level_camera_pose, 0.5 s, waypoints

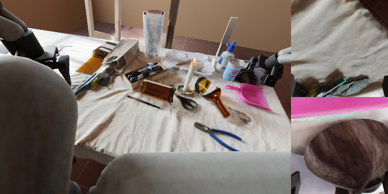R 537 386 530, -4 91 42, -91 -21 35, 84. L -261 235 275, 1 100 -1, -94 0 -34, 89. Base. Camera 428, 0 72 70, 100 0 0
R634596383496591542409479535084 L435559319501600499406500466089 B500500500

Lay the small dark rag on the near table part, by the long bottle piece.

R635596382497590543409480536027 L435559319501600499406501466089 B500500501
